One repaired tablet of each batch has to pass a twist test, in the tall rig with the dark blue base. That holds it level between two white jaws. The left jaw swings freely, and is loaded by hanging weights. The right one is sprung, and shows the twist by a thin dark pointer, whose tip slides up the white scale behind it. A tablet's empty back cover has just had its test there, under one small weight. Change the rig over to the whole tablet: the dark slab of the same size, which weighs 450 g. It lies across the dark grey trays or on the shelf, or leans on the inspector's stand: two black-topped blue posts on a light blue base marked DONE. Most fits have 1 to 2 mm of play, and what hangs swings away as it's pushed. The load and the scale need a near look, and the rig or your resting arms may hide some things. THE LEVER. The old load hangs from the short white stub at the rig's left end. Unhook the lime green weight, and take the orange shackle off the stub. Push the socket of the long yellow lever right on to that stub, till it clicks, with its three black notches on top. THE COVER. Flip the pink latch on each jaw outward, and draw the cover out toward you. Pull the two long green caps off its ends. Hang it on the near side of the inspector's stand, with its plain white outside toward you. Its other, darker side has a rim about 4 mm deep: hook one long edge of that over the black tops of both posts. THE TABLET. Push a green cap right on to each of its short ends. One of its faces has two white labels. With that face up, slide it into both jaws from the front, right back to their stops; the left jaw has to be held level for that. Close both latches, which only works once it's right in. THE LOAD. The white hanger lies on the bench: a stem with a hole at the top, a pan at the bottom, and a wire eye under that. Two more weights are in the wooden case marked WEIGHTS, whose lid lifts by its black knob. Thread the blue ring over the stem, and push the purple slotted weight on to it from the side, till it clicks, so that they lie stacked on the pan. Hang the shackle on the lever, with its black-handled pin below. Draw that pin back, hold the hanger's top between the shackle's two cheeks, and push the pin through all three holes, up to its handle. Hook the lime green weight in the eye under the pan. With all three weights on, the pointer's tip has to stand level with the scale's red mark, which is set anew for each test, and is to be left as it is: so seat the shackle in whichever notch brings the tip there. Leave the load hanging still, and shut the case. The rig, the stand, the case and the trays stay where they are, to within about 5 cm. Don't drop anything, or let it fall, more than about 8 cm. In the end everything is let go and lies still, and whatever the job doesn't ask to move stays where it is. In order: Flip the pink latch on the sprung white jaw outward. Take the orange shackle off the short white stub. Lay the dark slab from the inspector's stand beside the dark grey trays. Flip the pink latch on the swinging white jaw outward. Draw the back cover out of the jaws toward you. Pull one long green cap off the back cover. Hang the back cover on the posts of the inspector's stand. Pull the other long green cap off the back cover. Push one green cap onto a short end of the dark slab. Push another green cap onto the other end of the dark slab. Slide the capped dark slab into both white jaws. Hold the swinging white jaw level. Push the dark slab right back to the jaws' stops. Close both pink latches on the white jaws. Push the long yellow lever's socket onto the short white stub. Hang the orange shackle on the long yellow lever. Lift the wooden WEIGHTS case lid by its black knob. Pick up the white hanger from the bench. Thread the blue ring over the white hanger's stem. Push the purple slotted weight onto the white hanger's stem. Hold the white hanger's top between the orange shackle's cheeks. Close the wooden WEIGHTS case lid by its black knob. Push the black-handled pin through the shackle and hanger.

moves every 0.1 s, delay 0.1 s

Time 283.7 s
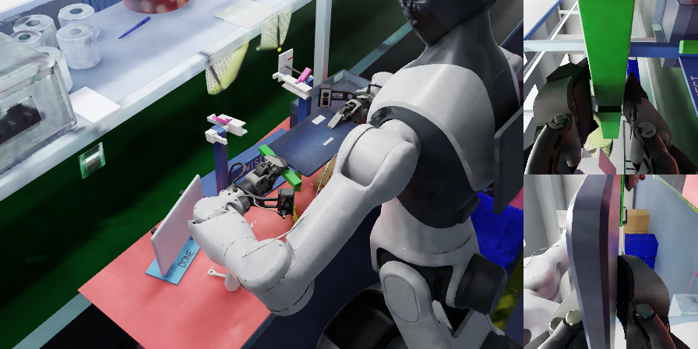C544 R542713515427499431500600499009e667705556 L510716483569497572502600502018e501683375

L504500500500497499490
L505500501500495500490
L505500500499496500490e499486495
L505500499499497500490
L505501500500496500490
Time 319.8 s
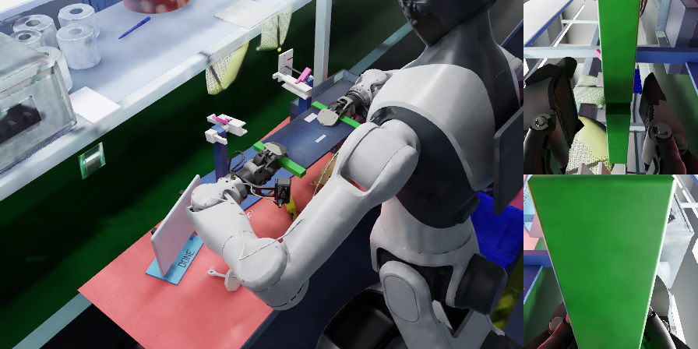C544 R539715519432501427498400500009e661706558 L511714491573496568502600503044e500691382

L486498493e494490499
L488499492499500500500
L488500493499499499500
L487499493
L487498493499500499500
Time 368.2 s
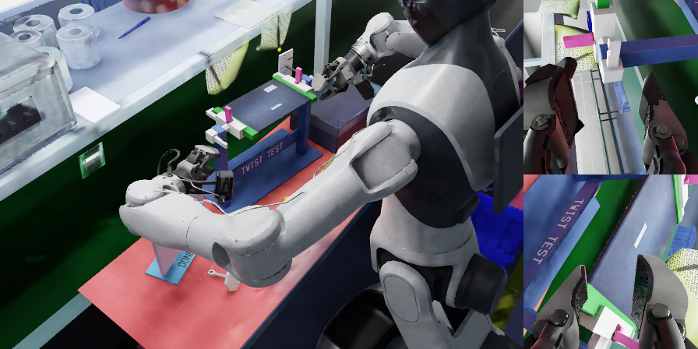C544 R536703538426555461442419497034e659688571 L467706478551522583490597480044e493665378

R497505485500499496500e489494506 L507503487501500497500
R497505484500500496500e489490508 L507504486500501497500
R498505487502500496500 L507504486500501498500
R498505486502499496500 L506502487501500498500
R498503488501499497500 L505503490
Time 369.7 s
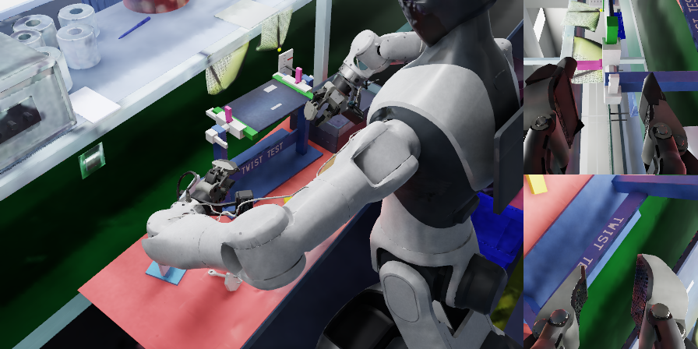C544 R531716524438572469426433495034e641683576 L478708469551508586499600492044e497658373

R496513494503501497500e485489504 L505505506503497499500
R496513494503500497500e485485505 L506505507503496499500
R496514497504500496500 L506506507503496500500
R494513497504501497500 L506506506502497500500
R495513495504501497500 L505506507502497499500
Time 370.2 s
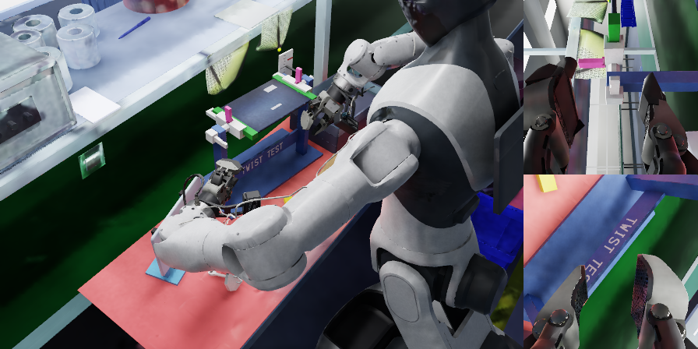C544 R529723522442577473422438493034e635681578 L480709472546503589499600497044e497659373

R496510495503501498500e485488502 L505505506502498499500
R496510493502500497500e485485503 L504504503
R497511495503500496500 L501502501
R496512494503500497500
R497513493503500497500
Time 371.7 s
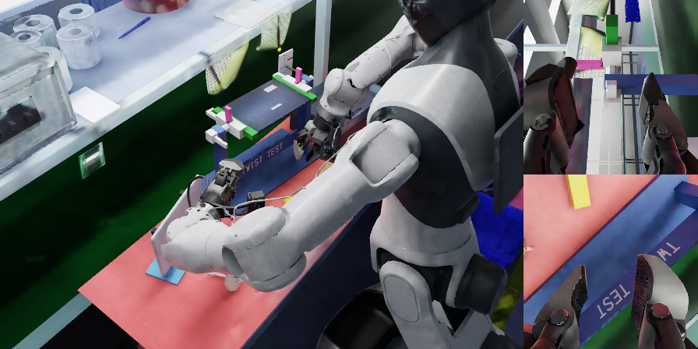C544 R525742513458590486411457488034e610674575 L482711474543500590499600500044e497660373

R499513491503499496500
R500511492502499496500e484493494
R499511492501499496500e483492493
R498510493502499496500
R498512491502500496500
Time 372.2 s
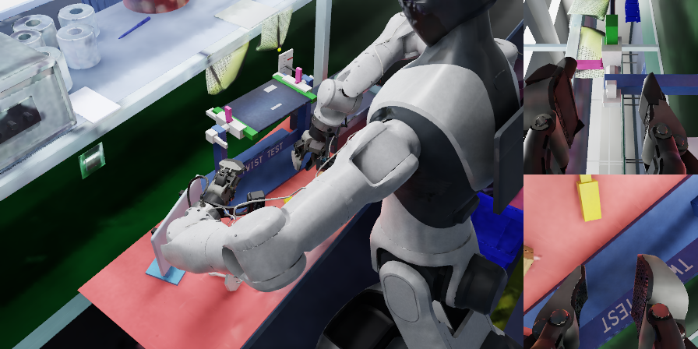C544 R525748510465593488408464485034e602673571 L482711474543500590499600500044e497660373

R498512491503499496500
R499513490503499496500
R500513490502499496500
R500513490502499495500e483496489
R500510493502500496500e484494490
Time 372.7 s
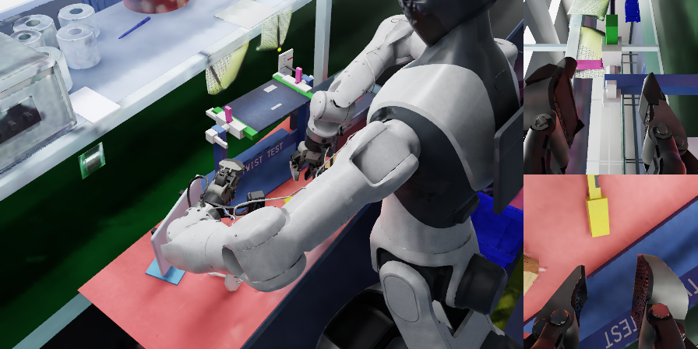C544 R524753506472595491406470484034e595675567 L482711474543501590499600500044e497660373

R497509493502499497500
R498511492502499496500
R499513491502499495500
R500513490503499495500
R500513491503499496500
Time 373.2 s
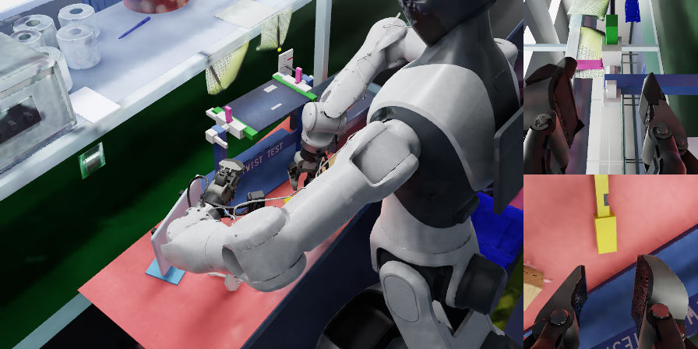C544 R524759502480598494404480482034e587674561 L482711474543501590499600500044e497660373

R500512490502499496500e485497485
R500512491502499496500e485496485
R497509493502499497500
R498509493502500497500
R500509493502500497500
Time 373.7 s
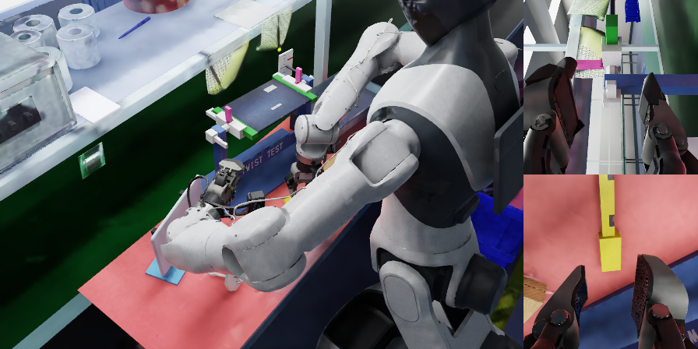C544 R523765498487599497403487481034e581674555 L482711474543501590499600500044e497660373

R500509494502499497500
R500508495501499497500e490496488
R500507495501499497500e490494489
R498505497
R499505496502500498500
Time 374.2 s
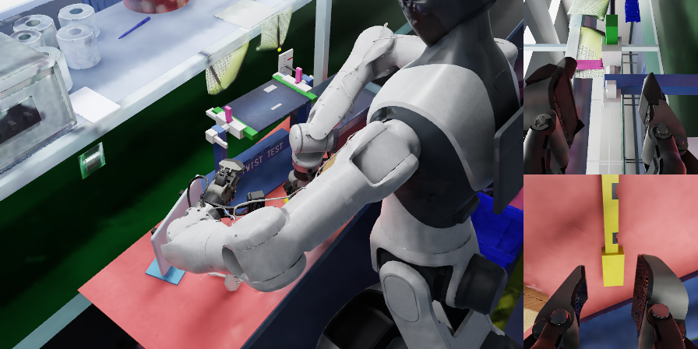C544 R523769495492600499402492480034e577674550 L482711474543501590499600500044e497660373

R500505496
R500505496501499498500
R500505497
R500504497e495496493
R501504497501499499500e495495493
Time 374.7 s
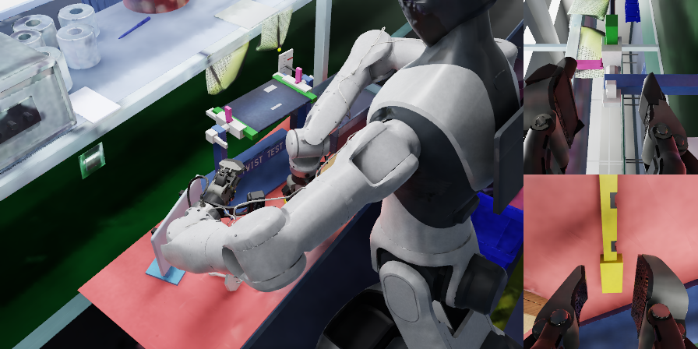C544 R523771493495600500402495480034e575675546 L482711474543501590499600500044e497660373

R499503499
R499503498501500499500
R500503498
R500504498501499498500
R500504498
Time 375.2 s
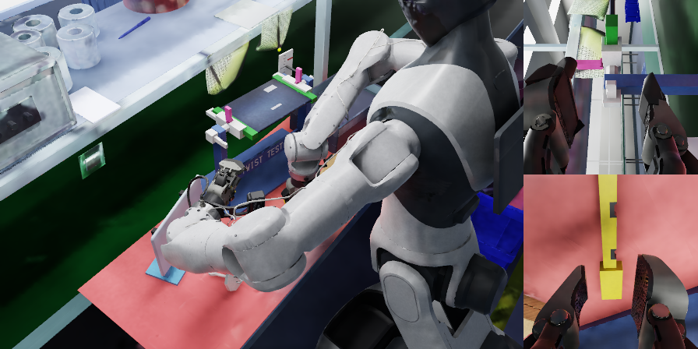C544 R523772492497600501402497480034e573674544 L482711474543501590499600500044e497660373

R500504497
R501504497501500499500
R500504498
R500502498
hold
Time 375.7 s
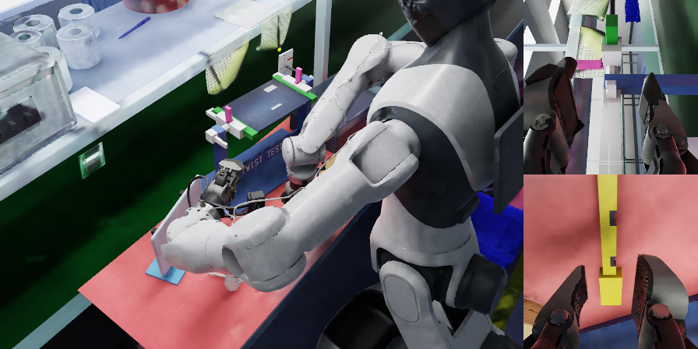C544 R523774491499600502402499480034e572676541 L482711474543501590499600500044e497660373

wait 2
R501506499
R501512498
R502515497
R502515496
R502515496
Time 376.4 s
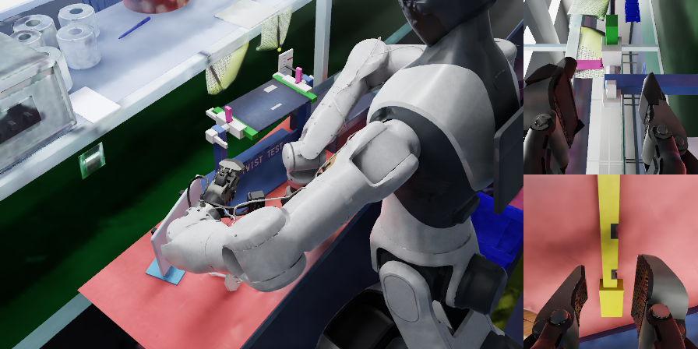C544 R523778491499600503402499479034e572678540 L482711474543501590499600500044e497660373

R502515496
R501514497
R500514499
R500508500500500499466
R501503500500500499466
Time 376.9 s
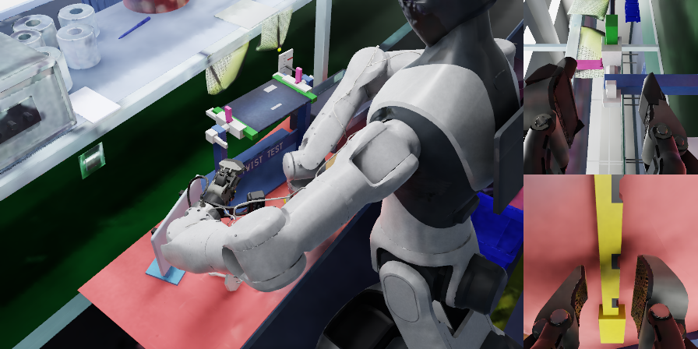C544 R524785490499600503402500479027e572682538 L482711474543501590499600500044e497660373

R500500499500500500480
R500500499500500500488
R500500499500500500488
R500500499500500500488
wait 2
R498478499498499503490
R496457497497498505490
R489455496494497511490e511484530
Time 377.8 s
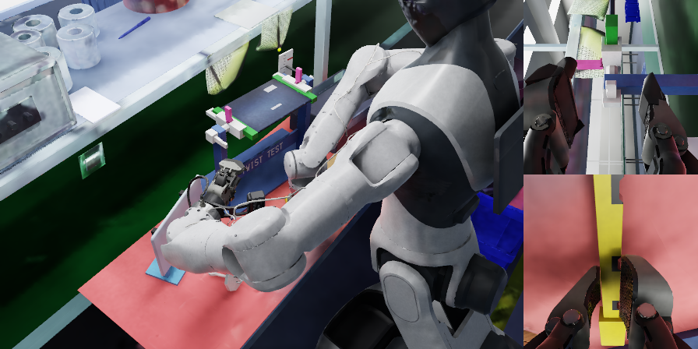C544 R524783489499600502402499479013e572681538 L482711474543501590499600500044e497660373

R485465495491496516490e517493533
R489471494490495517490
R489471494490495517490
R489471494490495516490
R489471495491495516490
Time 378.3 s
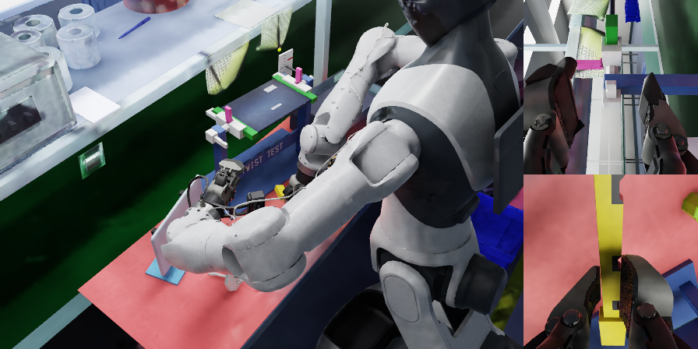C544 R518764484470594485410467472013e580676553 L482711474543501590499600500044e497660373

R489471494491495516490
R489471494490495516490e522505520
R488471494490495517490e522507519
R489472494490496516490
R490472493490495516490
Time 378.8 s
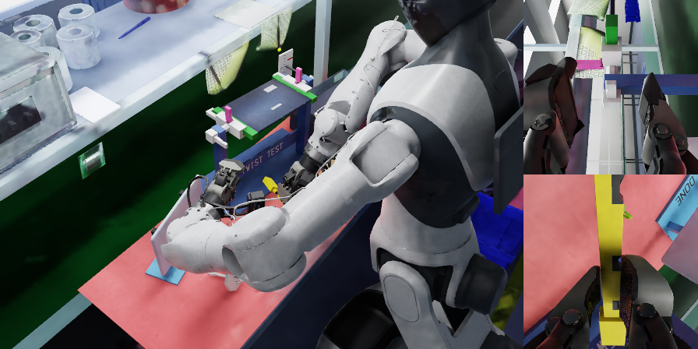C544 R511749480446577467427437472013e589676562 L482711474543501590499600500044e497660373

R490471494490495516490
R490472495491495516490
R490473494491495516490
R491474494491495516490e514512506
R491475494491495515490e513514504
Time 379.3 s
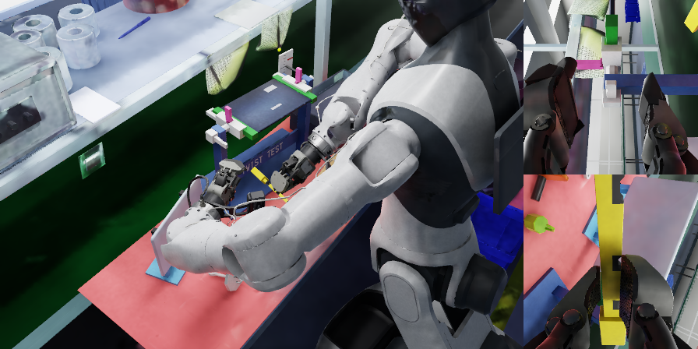C544 R506734475431551449453414478013e596678567 L482711474543501590499600500044e497660373

R489473495490496515490
R488472495490496516490
R489473495491495516490
R489473494491495516490
R488472494491495517490
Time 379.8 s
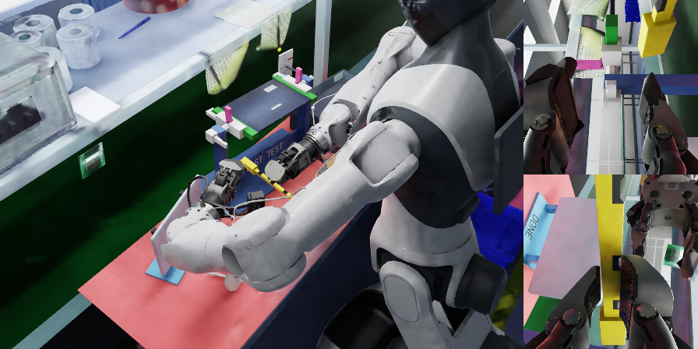C544 R501722472426523437479403490013e599683567 L482711474543501590499600500044e497660373

R489473492491495517490
R493485496495497509490e499513493
R497496498e501507497
R499497500
R499498501
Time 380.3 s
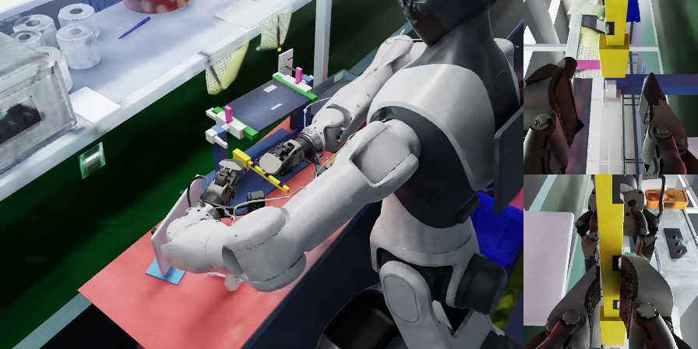C544 R497712469428501431499400500013e598689564 L482711474543501590499600500044e497660373

R499498501
R499498501
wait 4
L502500505
L504500511
L506499514
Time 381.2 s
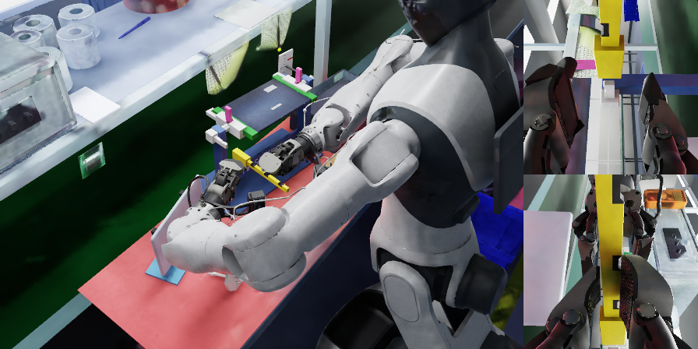C544 R497712469428500431500400500013e598689564 L482712475543501590500600499044e497660373

L506498515
L504498511
L504498511
L504498513501499500500
L506498515
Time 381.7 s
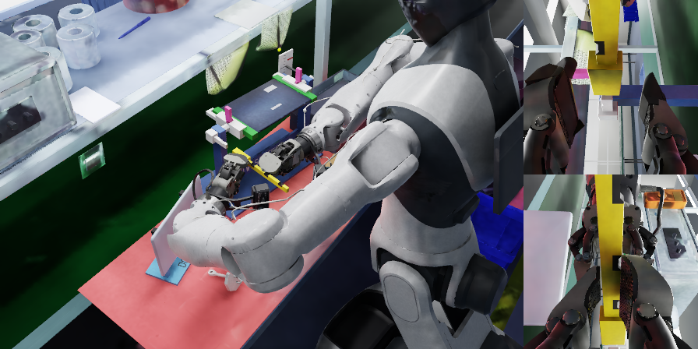C544 R497712469428500431500400500013e598689564 L484712481542501591500600499044e496662374

L506498514
L504498511
L502497505501500501466
L501498502501500501466
L500498501500500500478
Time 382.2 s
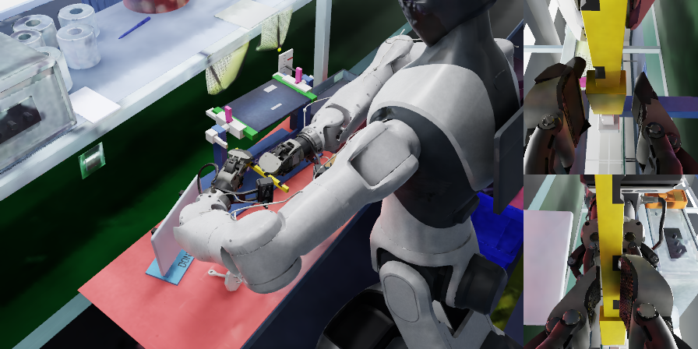C544 R497712469428501431500400500013e598689564 L486712486542500591500600500030e495664375

L500500500500500500483
L500500500500500500484
L500499500500500500484
hold
hold
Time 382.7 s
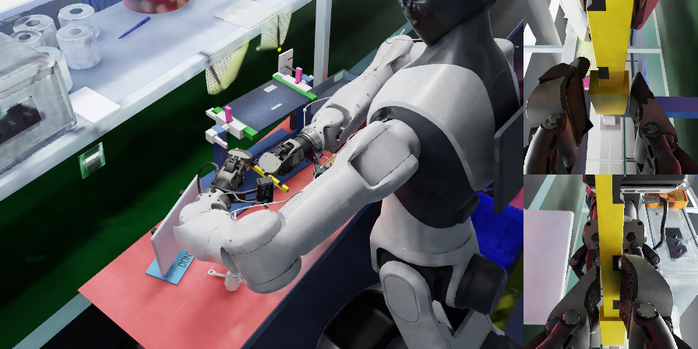C544 R497712469428501431500400500013e598689565 L486712486542500591500600500027e495664375

R500499499500500500524
R500499499500500500524
R500500500500500500519
R500502500
R500502500
R500502500
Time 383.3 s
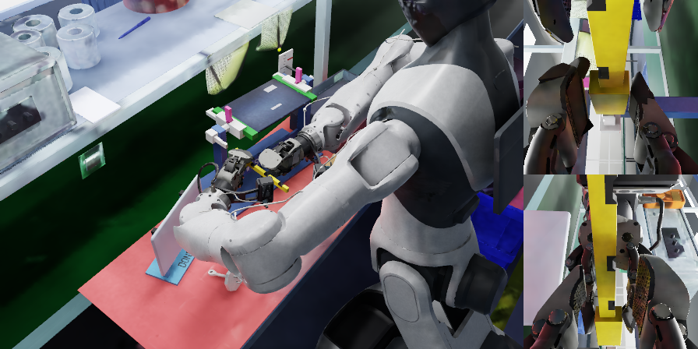C544 R497711469428500431500400500036e599688565 L486712486542500591500600500027e495664375

R500502500
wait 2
R505501504 L498500502
R509501508 L495499505
R511501512 L494498506500501500490
R511500512 L493498507
R511500512 L493498507
R507499508 L496498505
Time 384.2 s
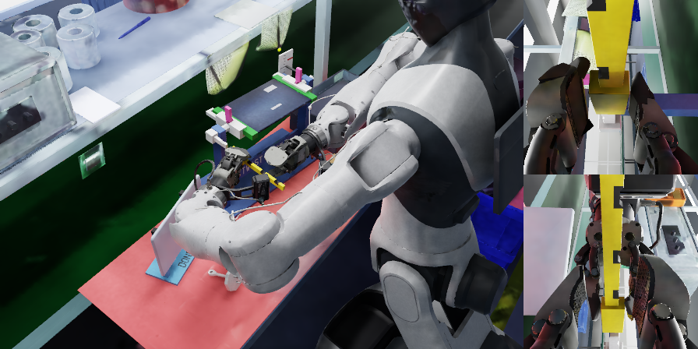C544 R501712473428500431500400500036e603688567 L484712488542501591500600499027e495666376

R506498509500501500500 L499498502
R508497511500502501500
R508497514500503501500
R508497514
R509496514500503500500
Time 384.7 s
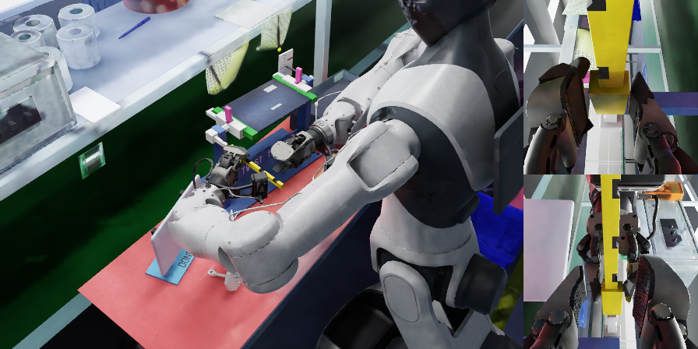C544 R505711477426500433500400500036e608687570 L483711489542500591500600500027e494667377

R509496514e518501507
R509497513500502500500e518502506
R507496514500503501500
R508497513
R509496513500503500500
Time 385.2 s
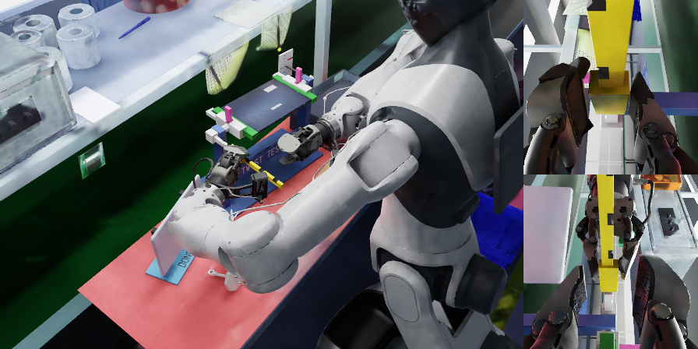C544 R509710483424500436500400500036e615686573 L483711489543500591500600500027e494667377

R509496514
R509497513500502500500
R509497514500503501500
R509496514
R509497514500503500500
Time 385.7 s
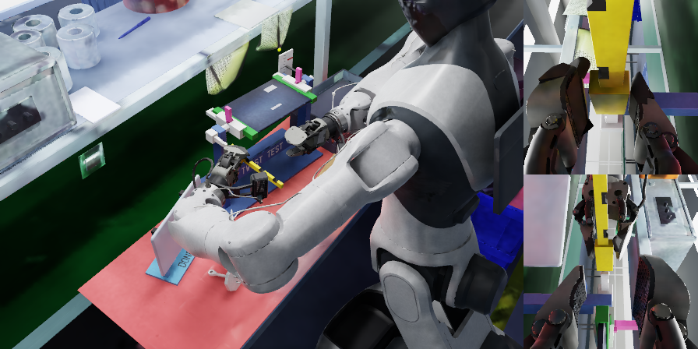C544 R513708488421500438500400500036e622685575 L483711489543500590500600500027e494667377

R508497513
R509497512500502500500
R509497513500502500500e519501502
R509496513500503501500e519501501
R508496514500503501500
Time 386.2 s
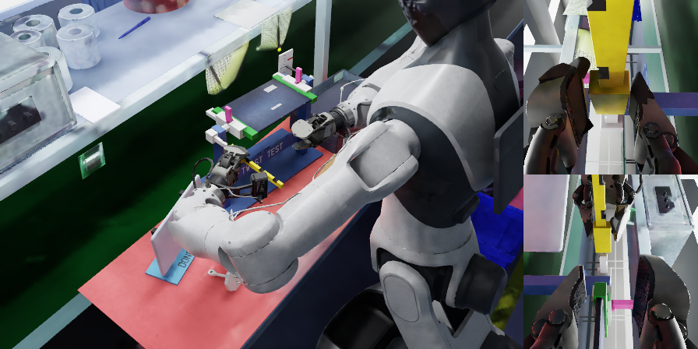C544 R517707494419500441500400500036e629684577 L483711489543500590500600500027e494667377

R509496514500503500500
R509496514
R509496513500502501500
R508497513500503501500
R509498512
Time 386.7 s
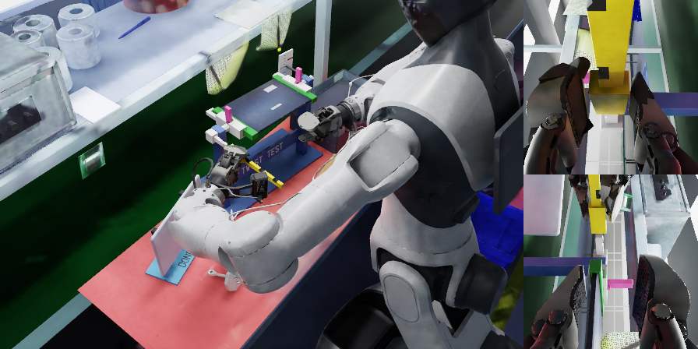C544 R522706501416499445501400500036e638682577 L483711489543500590500600500027e494667377

R509497513500502500500
R509497514500503500500
R509496514
R509497514500503500500
R508496514500503500500e519499497
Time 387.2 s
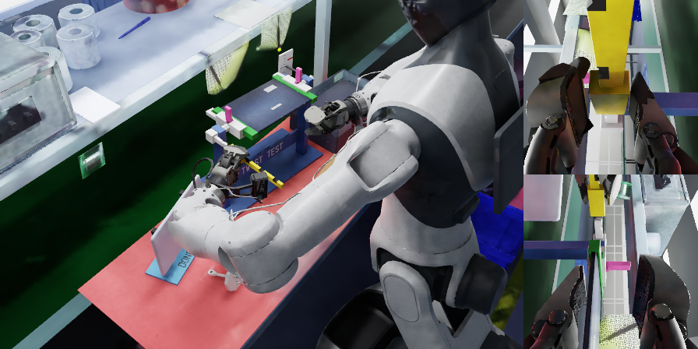C544 R526705507414499448501400500036e645680577 L483711489543500590500600500027e494667377

R509496513500502500500e519499496
R508497513501502500500
R507498514501503500500
R507497514
R507497514501502500500
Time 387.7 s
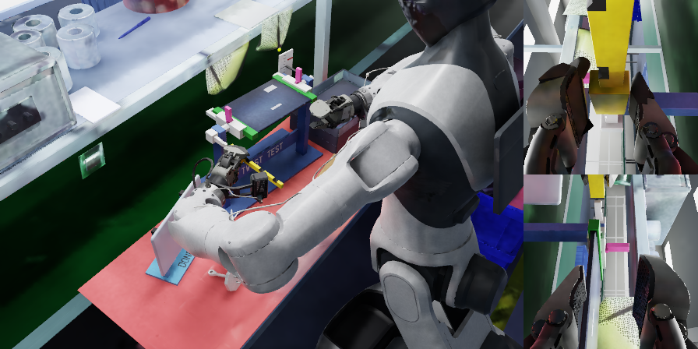C544 R530704513412500452500400500036e653678576 L483711489543500590500600500027e494667377

R507497515501503499500
R507497515
R507497515500502500500
R506497516501503500500
R506497514
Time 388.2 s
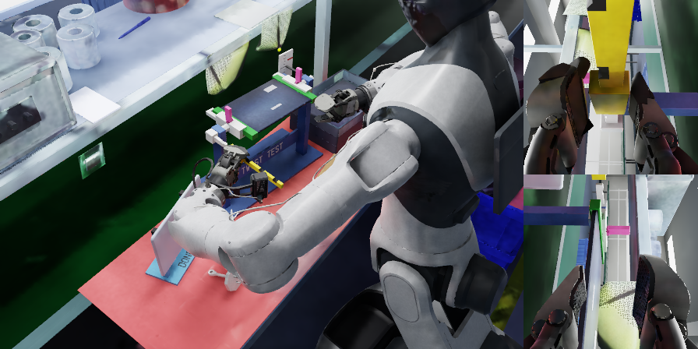C544 R534704519411502455498400499036e660675574 L483711489543500590500600500027e494667377

R506497514501502499500
R505498515501503499500
R505498516501503499500
R505499516501502498500
R505499516502502498500
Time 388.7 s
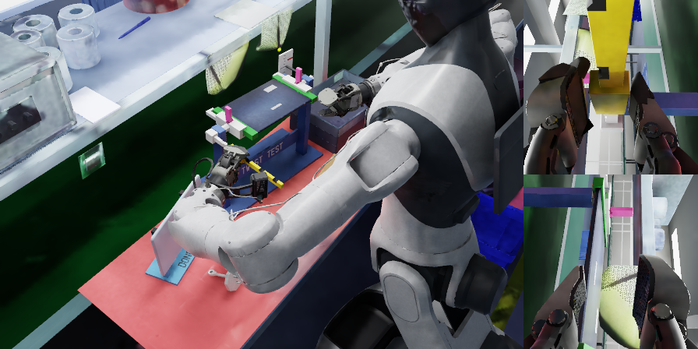C544 R536704525409504458496400498036e665673572 L483711489543500590500600500027e494667377

R505499516502502499500
R505499516501502499500
R504499516501502499500
R503499516501502498500
R503500516502502498500
